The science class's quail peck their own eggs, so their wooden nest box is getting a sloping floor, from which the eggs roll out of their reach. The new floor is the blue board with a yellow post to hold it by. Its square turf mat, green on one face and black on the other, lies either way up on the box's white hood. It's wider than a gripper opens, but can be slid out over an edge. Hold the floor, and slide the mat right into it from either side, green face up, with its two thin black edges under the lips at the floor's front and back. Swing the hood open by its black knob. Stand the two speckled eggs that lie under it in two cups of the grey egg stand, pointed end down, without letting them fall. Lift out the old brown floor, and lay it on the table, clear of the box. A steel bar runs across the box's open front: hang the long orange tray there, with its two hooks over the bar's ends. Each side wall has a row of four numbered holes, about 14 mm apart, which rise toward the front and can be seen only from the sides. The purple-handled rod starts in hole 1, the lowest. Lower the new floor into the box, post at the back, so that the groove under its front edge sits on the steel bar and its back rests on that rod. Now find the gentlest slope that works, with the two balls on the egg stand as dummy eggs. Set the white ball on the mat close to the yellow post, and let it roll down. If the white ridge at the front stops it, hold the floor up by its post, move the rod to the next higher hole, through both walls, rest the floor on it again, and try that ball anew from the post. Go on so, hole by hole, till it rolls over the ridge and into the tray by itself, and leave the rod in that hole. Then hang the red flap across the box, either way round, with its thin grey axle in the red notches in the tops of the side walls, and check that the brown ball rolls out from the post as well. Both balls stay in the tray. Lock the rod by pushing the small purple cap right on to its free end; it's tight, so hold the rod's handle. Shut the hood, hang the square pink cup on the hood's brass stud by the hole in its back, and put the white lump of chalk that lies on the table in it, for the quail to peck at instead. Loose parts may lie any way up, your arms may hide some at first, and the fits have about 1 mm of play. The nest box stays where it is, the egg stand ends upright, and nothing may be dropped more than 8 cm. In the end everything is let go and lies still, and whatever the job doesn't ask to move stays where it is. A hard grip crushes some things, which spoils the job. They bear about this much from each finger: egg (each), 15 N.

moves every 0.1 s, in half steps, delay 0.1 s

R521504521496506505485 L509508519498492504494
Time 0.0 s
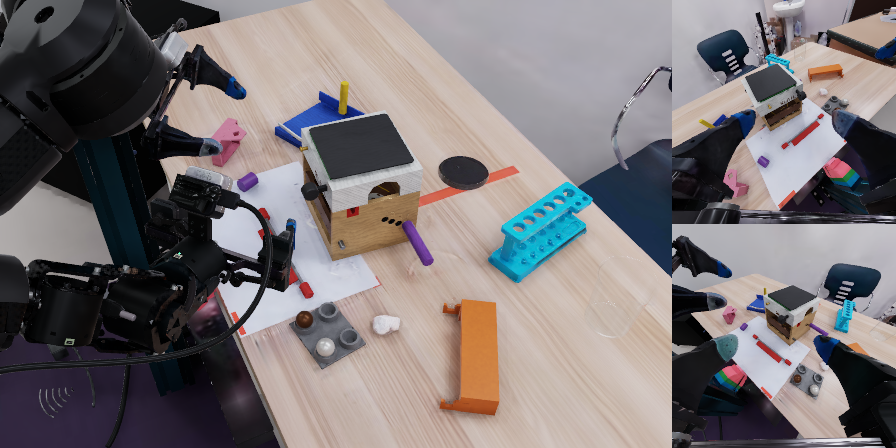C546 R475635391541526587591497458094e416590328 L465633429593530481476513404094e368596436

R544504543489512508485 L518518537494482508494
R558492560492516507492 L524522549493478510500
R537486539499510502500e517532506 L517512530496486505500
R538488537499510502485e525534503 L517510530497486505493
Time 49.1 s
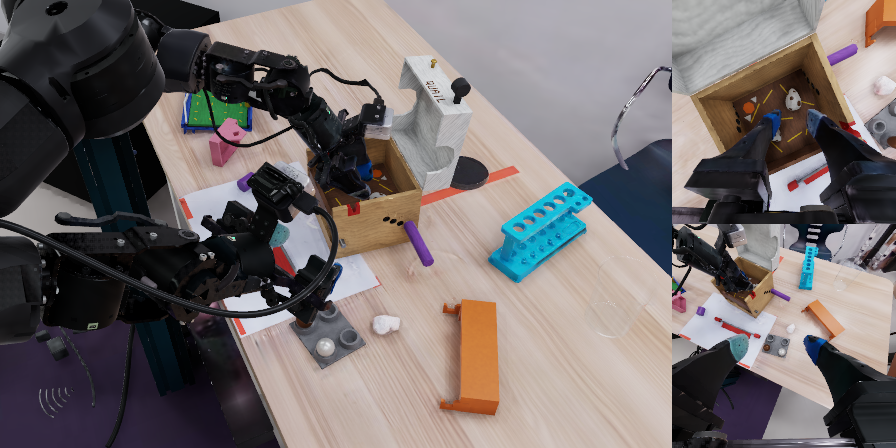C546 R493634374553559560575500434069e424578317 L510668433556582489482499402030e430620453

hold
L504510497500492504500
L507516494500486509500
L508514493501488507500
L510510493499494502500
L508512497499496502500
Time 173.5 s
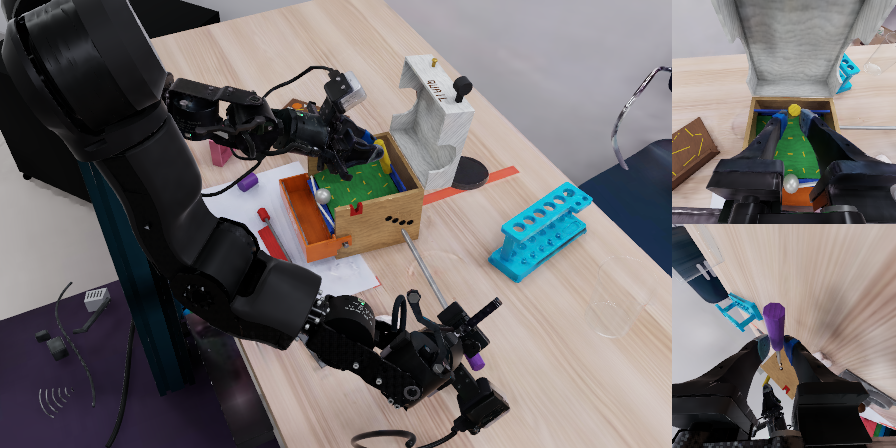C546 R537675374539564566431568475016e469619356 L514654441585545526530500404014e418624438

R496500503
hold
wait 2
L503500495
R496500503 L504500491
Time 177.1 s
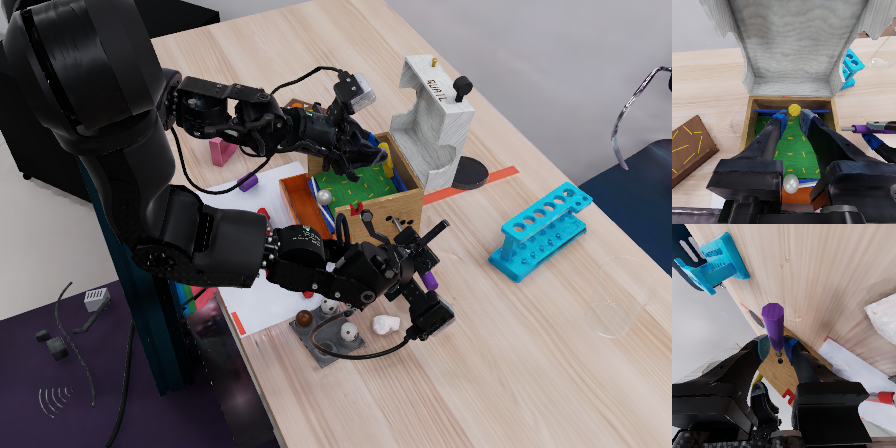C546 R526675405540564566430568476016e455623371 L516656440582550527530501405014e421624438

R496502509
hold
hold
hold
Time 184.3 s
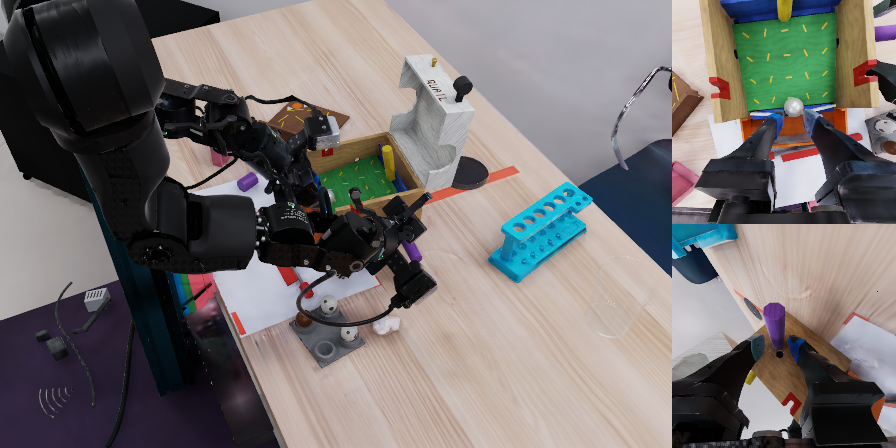C546 R522675417539563567431568477029e452623374 L493672433559580511519499402023e411624439

L503498499500500500491
L503498499498500499491
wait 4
L515482505500498500490
L530466512499496502490
L557462520499494502490
L570470524499492502490
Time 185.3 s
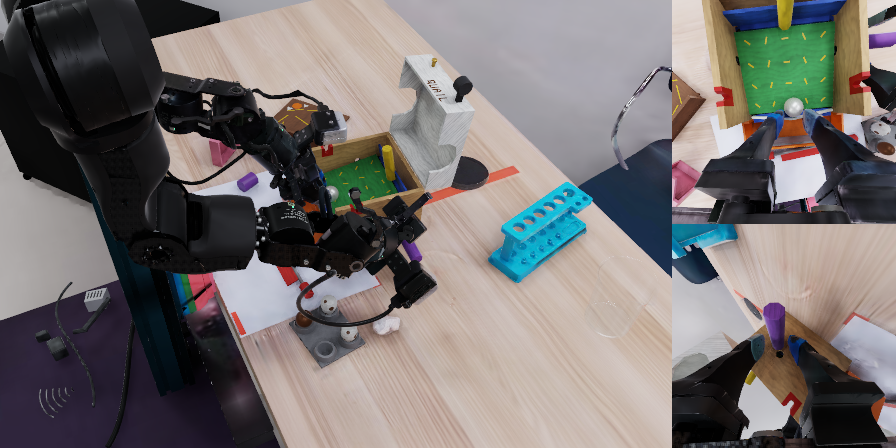C546 R522675417539563567431568477029e452623374 L496669433557582510520498402023e415624439

L567480522499492502490
L555484519497494501490
L544490514496496503490
L536492512e543490518
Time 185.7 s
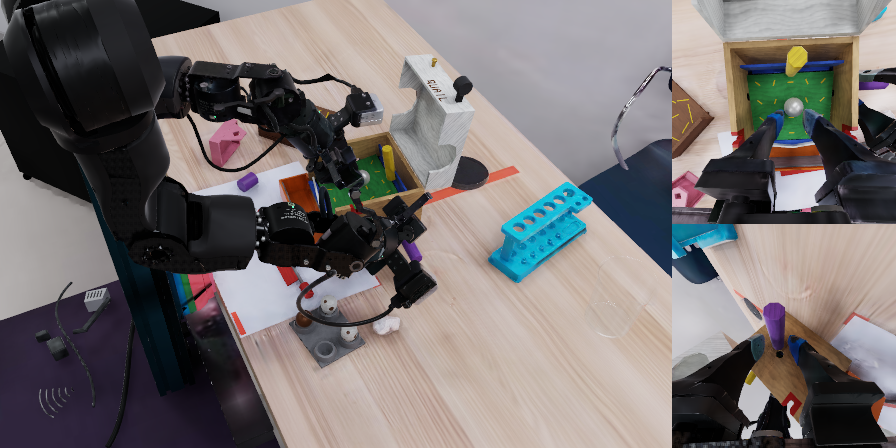C546 R522675417539563567431568477029e452623374 L507666438555583512525498403023e426623440

L529494509499496502490e535490519
L525494514
L516496512
L510504507
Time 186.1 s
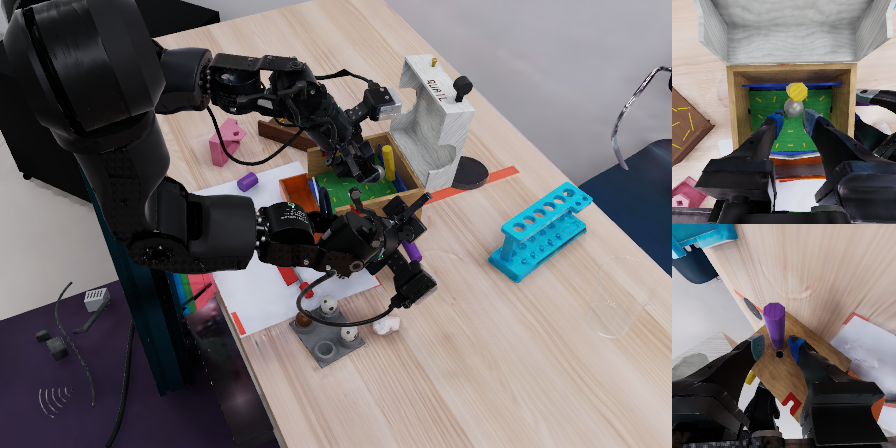C546 R522675417539563567431568477029e452623374 L512665439554584512527497404023e432622442

L505510503
L505512503
L505512503
L504506502e508496511
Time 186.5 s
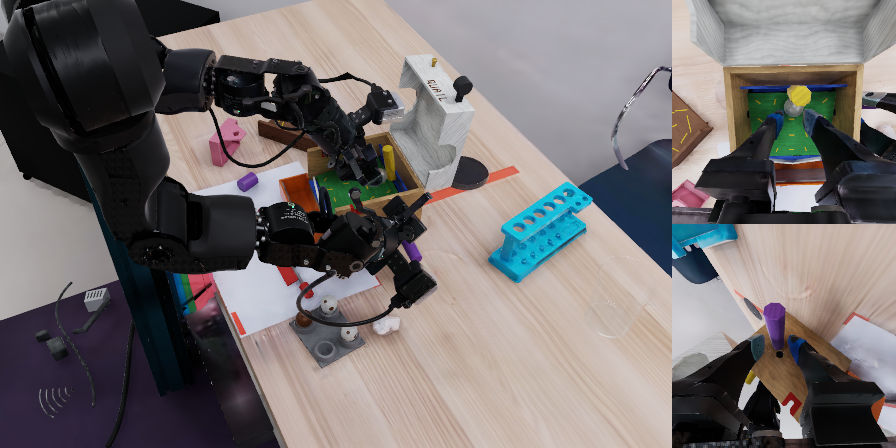C546 R522675417539563567431568477029e452623374 L513668439553584512527497404023e433622442

Le506496511
L503498504504500502516
L501500507502500501516
L502500505502500501510
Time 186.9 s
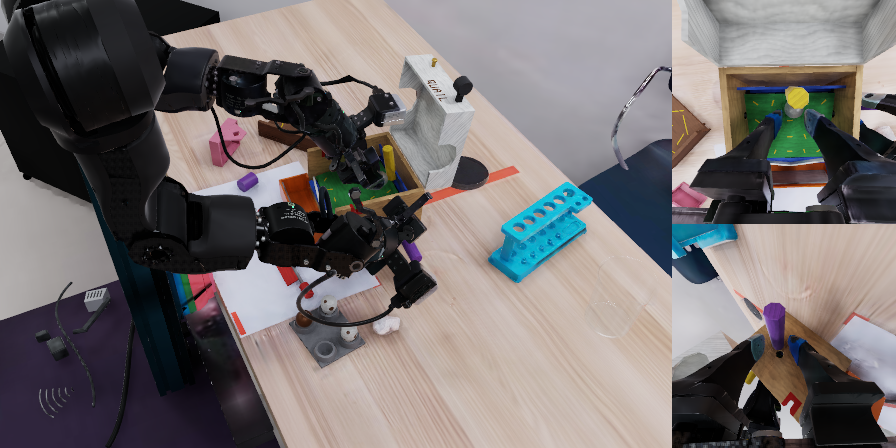C546 R522675417539563567431568477029e452623374 L514668439553584512527497404031e433621443

hold
hold
hold
hold
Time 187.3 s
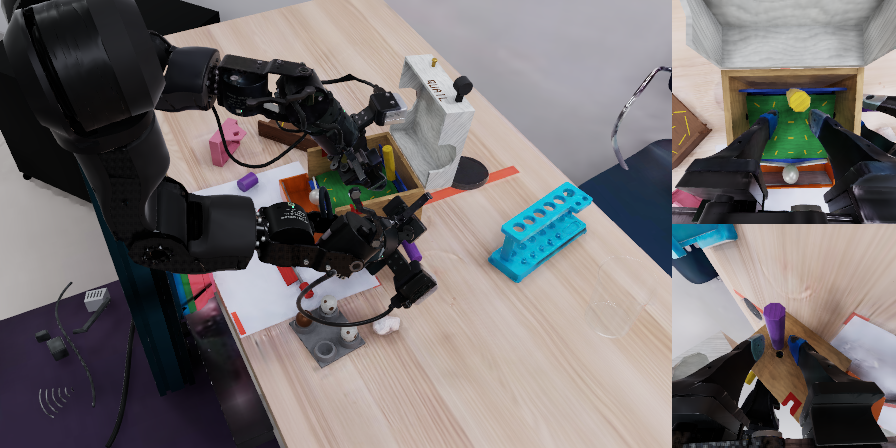C546 R522675417539563567431568477029e452623374 L514668439553584512527497404037e434621443

hold
hold
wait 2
R488486483500494496500 L482474496
R478472468499488493500 L467450496499502497500
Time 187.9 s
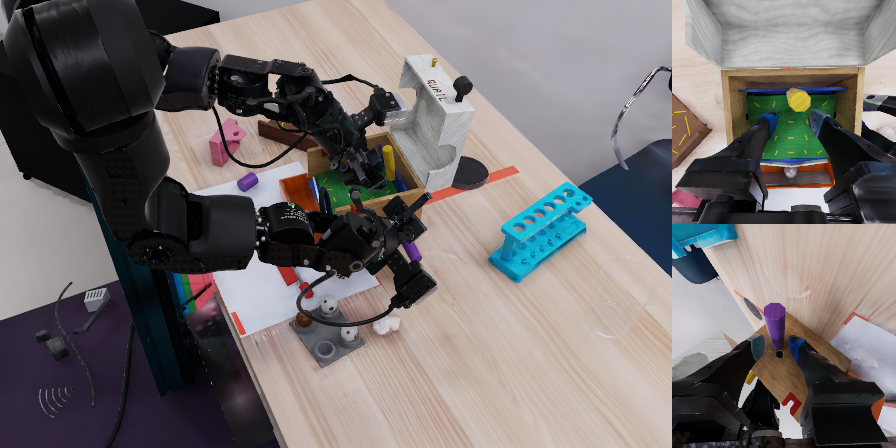C546 R522675417539562568431568476029e451623373 L513667439552584513527498404037e433621443

R481480469498492495500 L478454496499502493500
R486492487496486494500 L464468507498504490508
R486498498495478491500 L449464516498508486508
R490500493493478486500 L441462519498510486505
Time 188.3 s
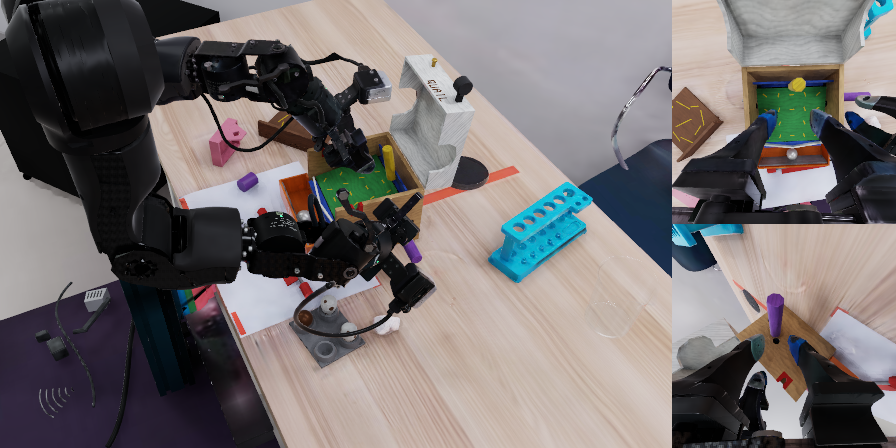C546 R519671413535562570436571469029e449623369 L508658440558581510524495403042e426622447

R487502494495478487500 L439464522498508486508
R485504495494478489500 L438460524497510483508e412494514
R487504494494478489500 L440462525498510486500e413490512
R485506495493478490500 L437464521497508488508
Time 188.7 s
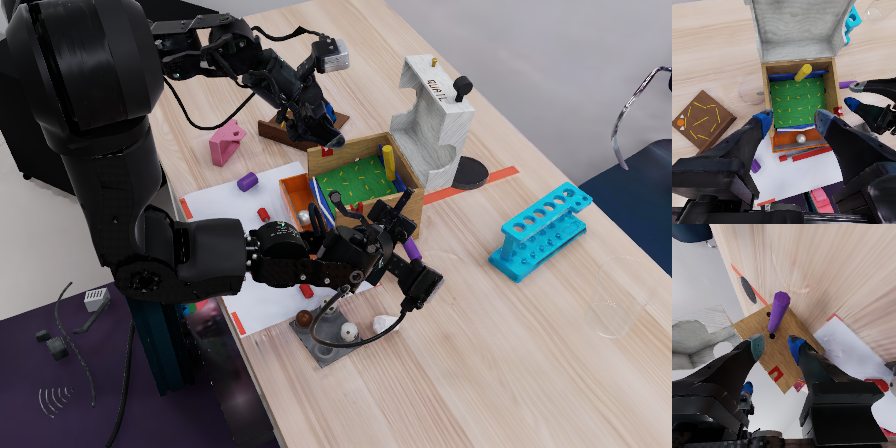C546 R518671411531561573449575458029e450623364 L498649444568573504516491402052e411622452

R485506495493476490500 L438460520497510483508
R486504496496476489500 L439460522499510484500
R487506494494478489500 L434464524500510487508
R486504496494478489500 L434462522500510487507
